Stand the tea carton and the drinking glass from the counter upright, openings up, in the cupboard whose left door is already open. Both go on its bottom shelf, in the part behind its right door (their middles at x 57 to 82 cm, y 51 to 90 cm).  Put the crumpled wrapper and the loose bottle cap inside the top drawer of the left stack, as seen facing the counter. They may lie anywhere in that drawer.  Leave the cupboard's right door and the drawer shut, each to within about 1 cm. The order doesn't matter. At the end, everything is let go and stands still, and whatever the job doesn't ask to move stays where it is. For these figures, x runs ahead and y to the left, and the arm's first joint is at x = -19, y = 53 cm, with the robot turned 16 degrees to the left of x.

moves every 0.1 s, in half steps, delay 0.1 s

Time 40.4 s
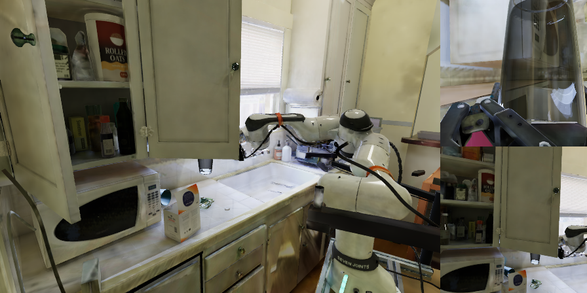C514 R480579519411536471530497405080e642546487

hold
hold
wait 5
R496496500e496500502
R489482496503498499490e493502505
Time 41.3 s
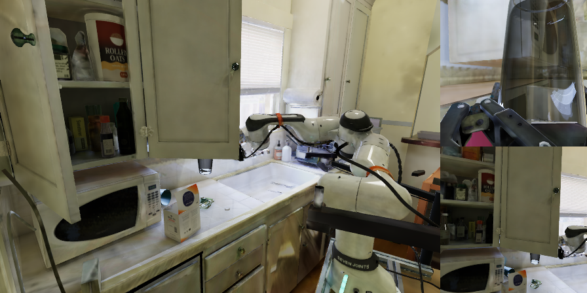C514 R480579519411535470531497405080e642547487

R481462489504496498490e488508509
R470436483505496496490e482514515
R463416481503496495490e475522520
R459400483503498495490e470528524
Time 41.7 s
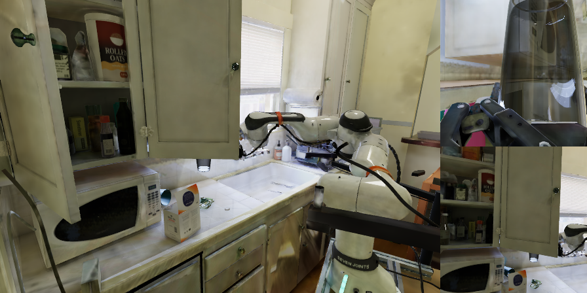C514 R477573516412537470532500405080e640547488

R460394489501502494490e465534528
R463392500501508494490e463540529
R468392512499514495490e462544531
R473396526498520496490e460546530
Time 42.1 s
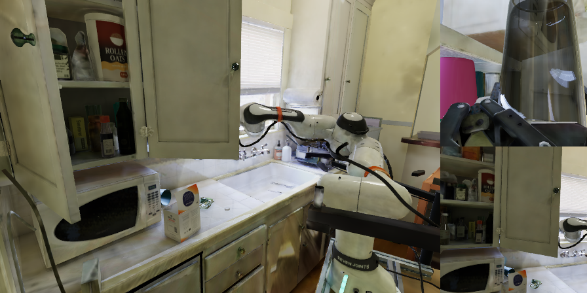C514 R472557513413542472531503405080e636550491

R478402538495526497490e458546529
R482410547494528499490e460544526
R486420549491530499490e459540523
R488432549490528501490e463534520
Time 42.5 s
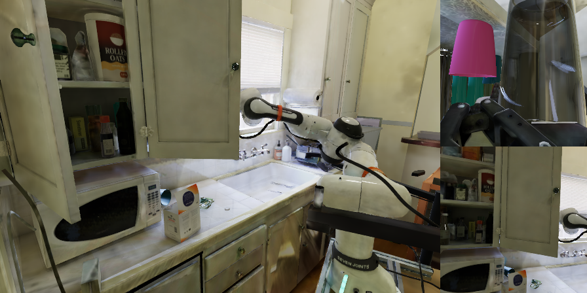C514 R470540519411543486517502402080e631556494

R488446541492524502490e468528516
R489462528492518502490e475520511
R489478515495510501490e480512507
R489488503
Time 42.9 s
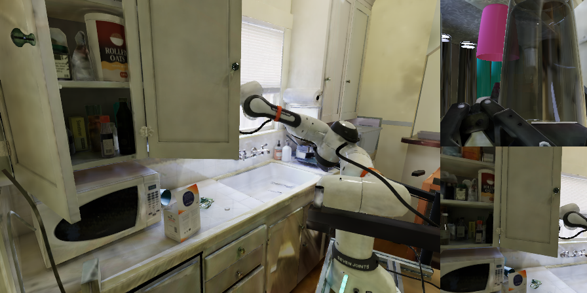C514 R469535524409542493507499400080e629559496

R490492497
R491492495
R491492495
R491492495
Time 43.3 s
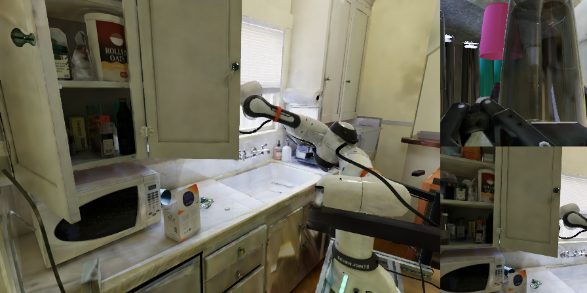C514 R469534525409542494506498400080e628560496

R493494496
R497498498
hold
hold
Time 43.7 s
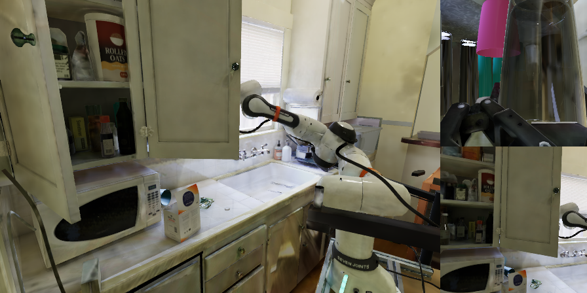C514 R468533524409542494506498400080e626560496

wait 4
R477512487498490499490
R456524472497480498490
R431530460494472499490
R414532453490466501490
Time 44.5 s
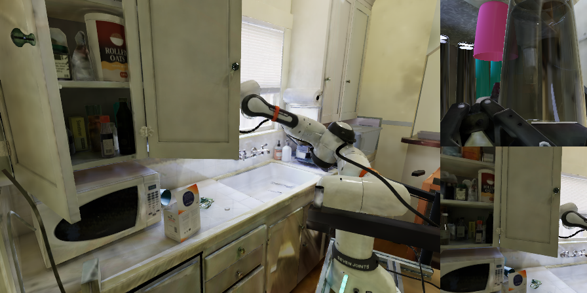C514 R466535523410544491509497400080e624561497

R404528454488464505490
R402524458489466507490
R403514465489470512490e401518501
R403504472488474516490e405514494
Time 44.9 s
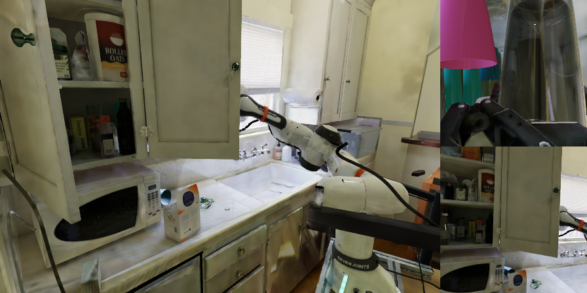C514 R453539515413542475524492403080e611565498

R403498488493482517490
R401494501500490516490
R401494517506500513490
R408496523508506509490
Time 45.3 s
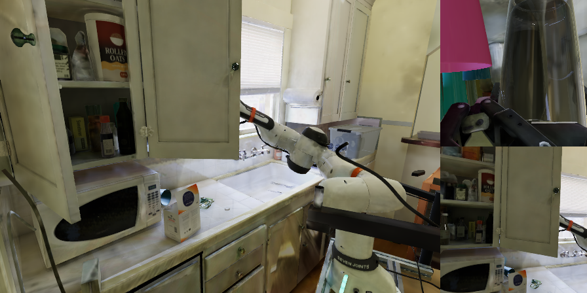C514 R440541512414537466533490406080e597567497

R427494527509508508490
R439496530513510505490
R450496531515510502490
R457496531515510502490e466462478
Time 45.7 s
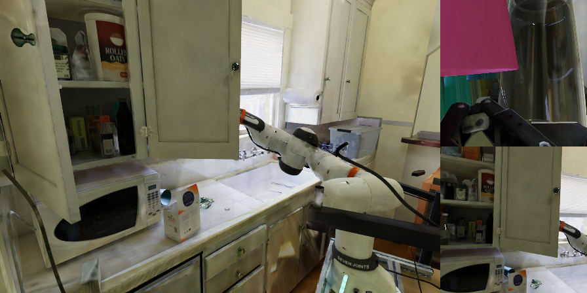C514 R430543514412535467532492406080e588567495

R467492525513508501490
R472494521512508502490
R477492517510506503490
R478496515510506503490
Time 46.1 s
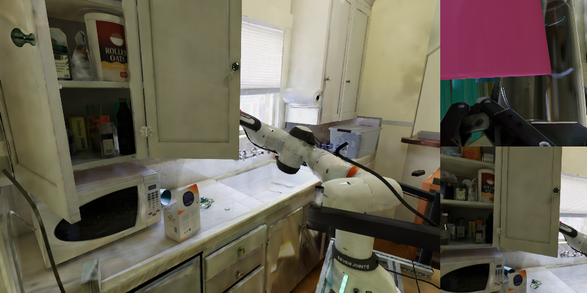C514 R426545516412537471529496404080e584565493

R480498514508506502490
R481500512508504502490
R484502512507504504490
R485500510507504504490
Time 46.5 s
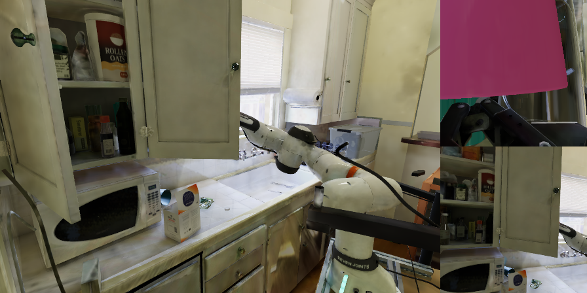C514 R424546517412538473528497404080e583565493

R488500509507504504490
R489500507508502502490
R492500507508502502490
R492500507508502502490
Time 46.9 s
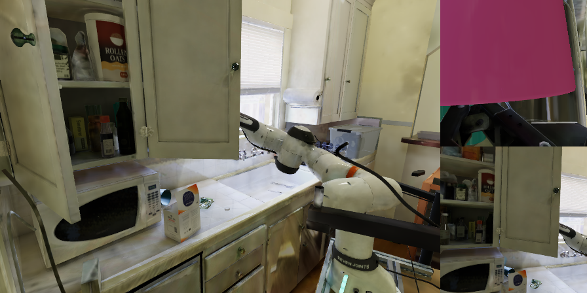C514 R423546517411537473528497404080e582565492

R492500507506502501490
R493500505
R496500502503502499514
R497500501502500501509
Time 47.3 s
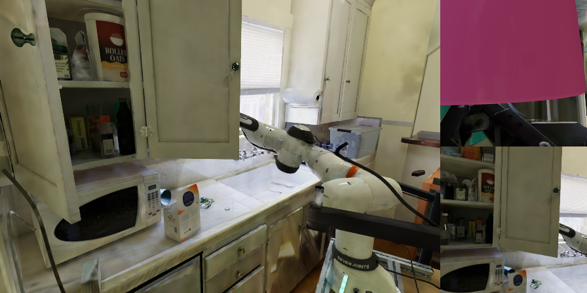C514 R423546518411538475527500404080e582564492

R500500500500500500508
hold
R500506500
R501506498
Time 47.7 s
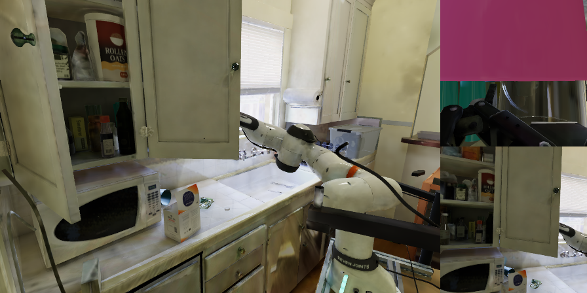C514 R422545518410537476526500404088e582563492

R501506498
R501504498
hold
hold
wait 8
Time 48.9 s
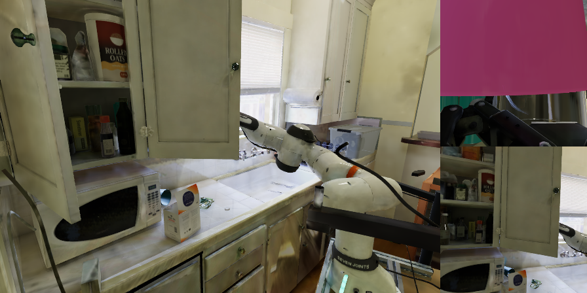C514 R422546518411538476526500404088e582563492

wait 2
R522492506
R544486511
R570476519503500506500
R590470524506500510500
R582476517506498510500
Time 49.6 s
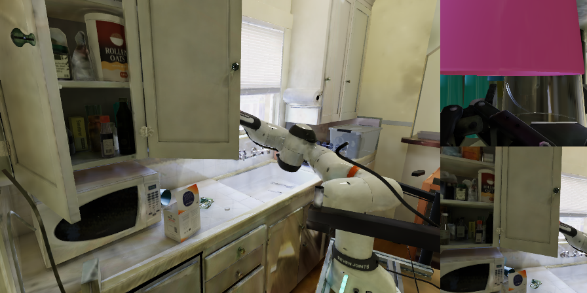C514 R427544521410537476526501403088e586563493

R583482504506496513500
R579486490508492514500
R585496473507486511500
R594502464505482507500
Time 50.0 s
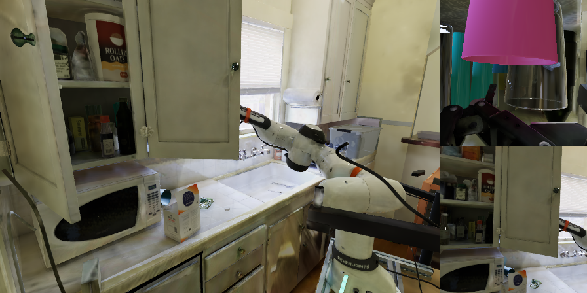C514 R438542524409535476527505404088e597564497

R601508456502480504500e599518515
R606514452501478498500e600512511
R607520451501478494500
R605522450502478492500
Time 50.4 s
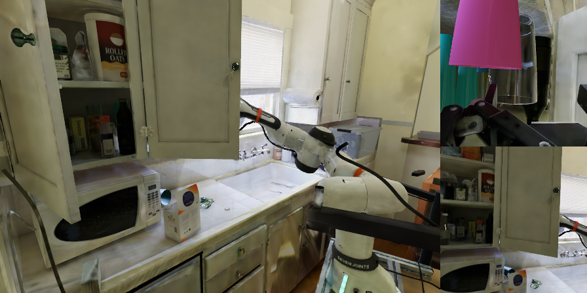C514 R451543521412535468536505407088e608566499

R601530452502478492500
R598538454502476492500e581506496
R592544456502478492500e577504494
R584556465505480491500
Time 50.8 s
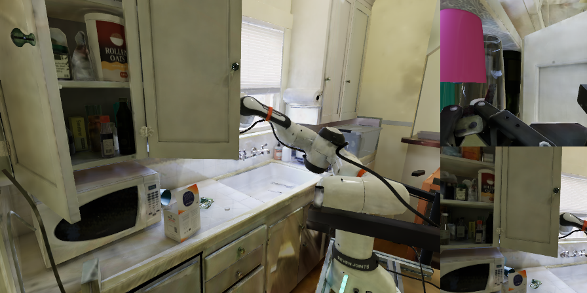C514 R466548515419540457548503412088e620567499

R577572470509482489500
R560570476509484492500
R548578481508486493492e549500491
R540586486510488494492e544498491
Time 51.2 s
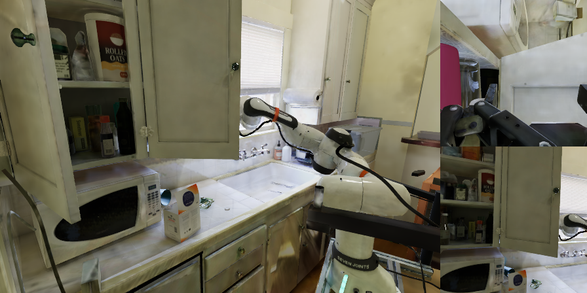C514 R475556512425546453554503416087e627568498

R538594490511488493495
R535600490511490493496
R531600490507492495500
R527600490506492497500e534504492
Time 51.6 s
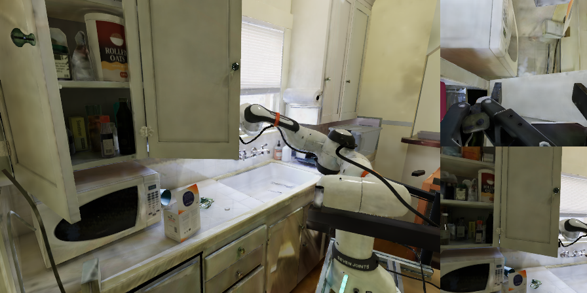C514 R479569511429550450560504420077e630570498

R523602488503492499495e531510495
R516600488499492502495
R510596490498494503500
R506592481496492507495
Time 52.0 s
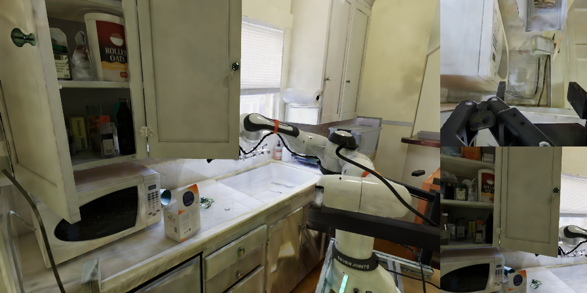C514 R482585510433552446564503424070e633572498

R504588470495490509495e515518497
R503586463493490508500e513512498
R502584457494488506500
R504582454497488505500
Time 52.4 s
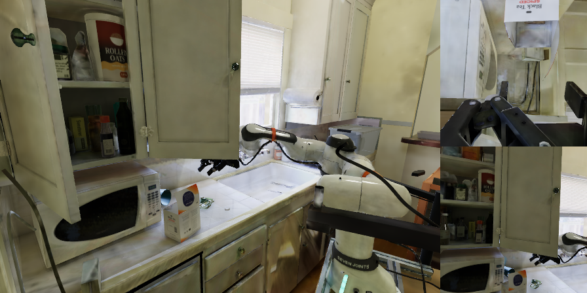C514 R483599506437549440570502429065e633576498

R502574453498488503500
R499552462497490505500e498490499
R496542463497492505500e496484500
R497538468498492503500
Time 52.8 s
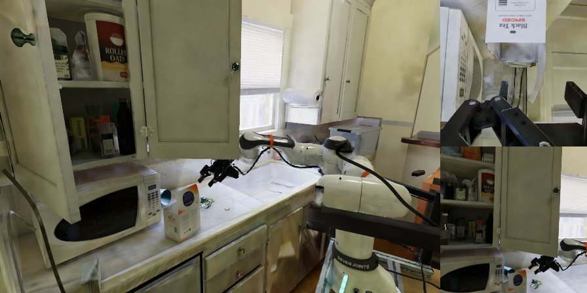C514 R484610500441546433575501434065e632578498

R499538474503494499500
R500534477504496498500
R500530479504496498500e494464499
R501526482e494460499
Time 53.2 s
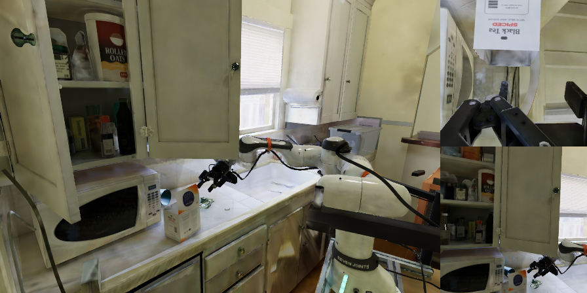C514 R483614495444544430578500438065e631578499

R502526488504498498500
R502526492506498497500
R501526491506498497500
R502524489505498496500
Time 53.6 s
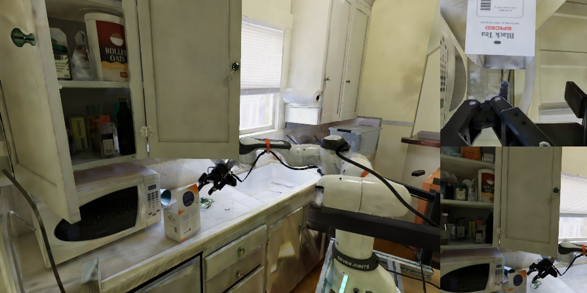C514 R483617493446543428580500440065e630577499

R501520491e495468497
R502516497e498468496
R503512499505502499500
R502510504506502497500
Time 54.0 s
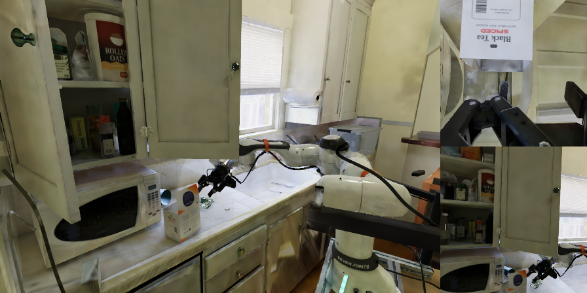C514 R483618492447543427581499441065e629576499

R502510504506502497500
R501512503505504499500
R499510502505504499500
R500506500
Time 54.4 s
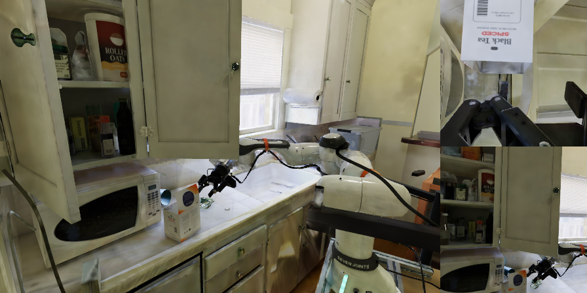C514 R483619492447544428581500441065e629574499

R502502497
R503500499
hold
hold
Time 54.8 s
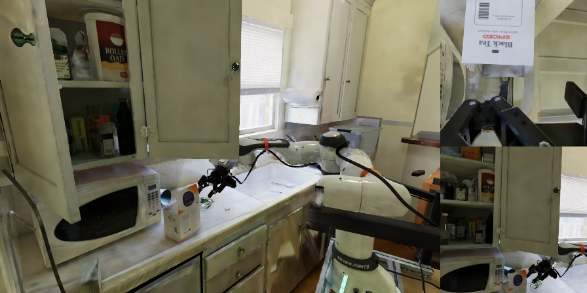C514 R483619492447546429580500440065e629572498

hold
hold
hold
hold
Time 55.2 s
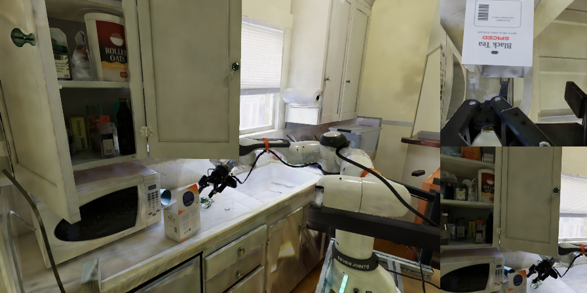C514 R484620492447546429580500440065e630572498

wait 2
R485508482
R474520464
R465528452
R462532450
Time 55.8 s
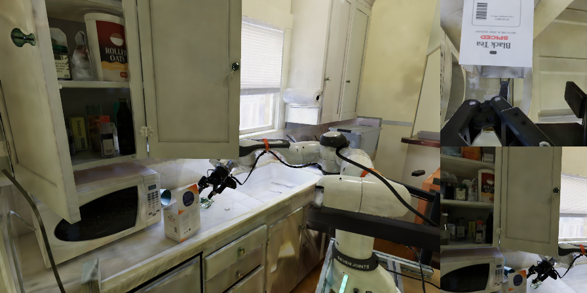C514 R483621490446546429580500440065e629572498

R462528458
R468522468e472504505
R474518476e475502504
R479516481
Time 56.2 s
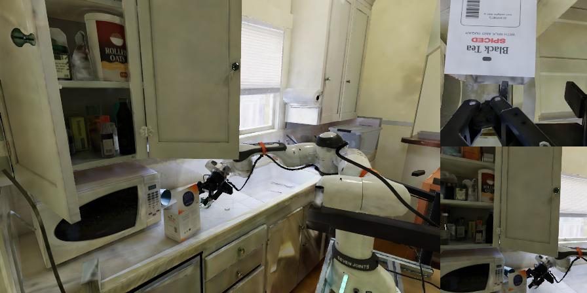C514 R478624483446545429580500440065e626573499

R483514486
R487510490
R487508490
R485508489
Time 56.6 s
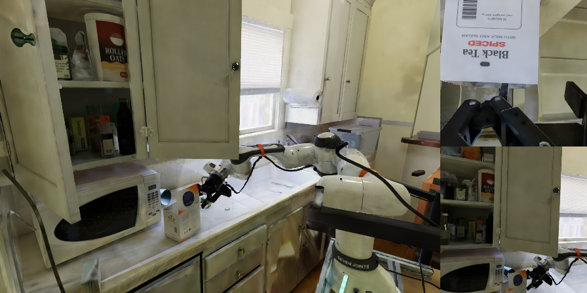C514 R476626481446545429580500440065e624573499

R483510486
R485510489e481490501
R489508491e483490502
R491506495
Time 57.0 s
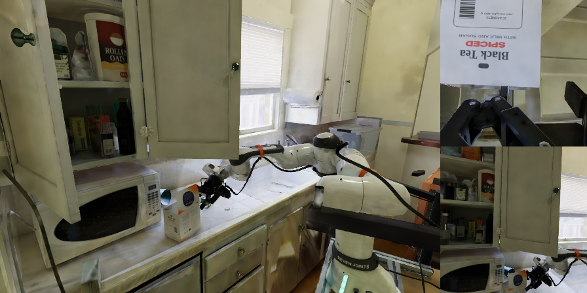C514 R475627479446545429580500440065e624574499

R496504500
R496504500
R497504501
R497504501
